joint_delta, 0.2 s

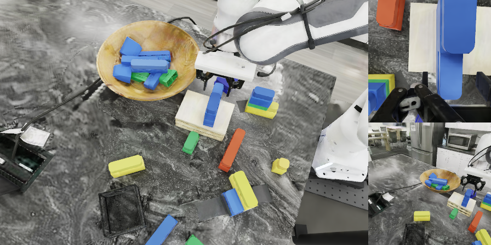R joints -18 -19 14 -147 17 126 73, 415 9 108, 0 17 -99, 100 1 0, 67. Camera 385 428 697, 13 -43 -89, -95 -31 1

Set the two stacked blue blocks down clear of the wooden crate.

R506521507474510546488496
